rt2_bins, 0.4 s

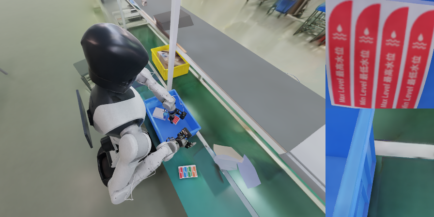R 363 -279 209, 94 9 -32, 9 -100 -1, 120. L 390 -32 40, 18 -23 -96, -85 -52 -3, 97. Camera 50 -426 1054, 25 46 -85, 88 -47 0

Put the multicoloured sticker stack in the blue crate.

0 134 85 127 126 155 107 0 130 111 160 113 135 161 49
